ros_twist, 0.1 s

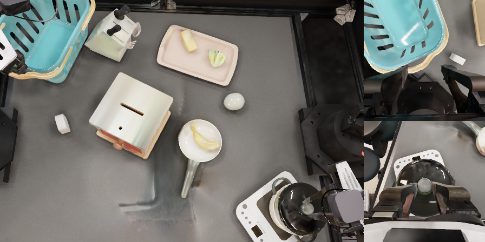R -178 -302 139, -12 49 -86, 96 26 1, 23. L 141 330 188, 12 -11 -99, -70 -71 -1, 52. Camera -183 40 781, 30 -10 -95, -4 -99 10

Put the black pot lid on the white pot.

right_twist: {linear: {x: -0.001, y: 0.003, z: -0.025}, angular: {x: 0.00, y: 0.00, z: 0.00}}
right_gripper: {position: 0.000}
left_twist: {linear: {x: 0.000, y: 0.000, z: 0.000}, angular: {x: 0.00, y: 0.00, z: 0.00}}
left_gripper: {position: 0.052}
